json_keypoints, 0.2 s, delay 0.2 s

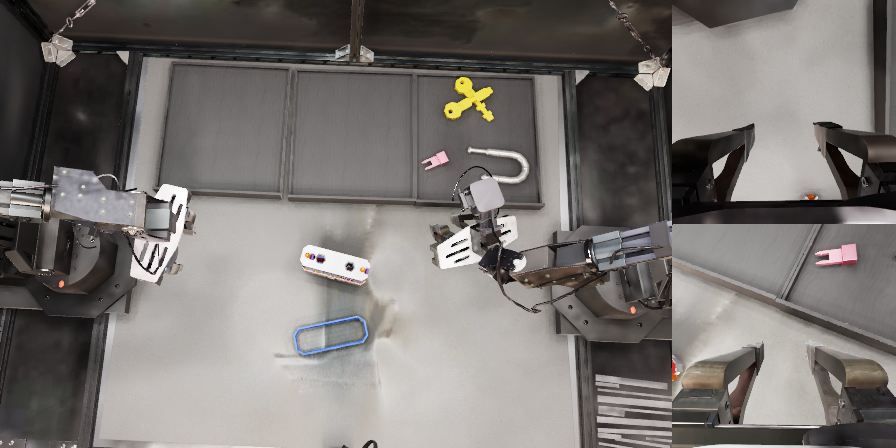R 83 -170 66, 49 41 -77, 44 -88 -18, 35. L 10 268 110, -1 -5 -100, 98 -21 0, 48. Camera -164 10 1061, 23 1 -97, 5 -100 0
{"right": {"points": [24.1, -218.3, 158.7, 71.3, -145.5, 71.4, 95.2, -193.6, 61.4]}, "left": {"points": [11.2, 273.8, 229.7, 43.5, 261.1, 109.9, -23.4, 275.6, 109.9]}}

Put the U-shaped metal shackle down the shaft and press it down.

{"right": {"points": [55.9, -221.3, 171.8, 106.8, -161.7, 76.9, 113.7, -214.5, 63.3]}, "left": {"points": [13.3, 274.6, 223.1, 46.1, 265.8, 103.0, -21.2, 280.2, 103.2]}}
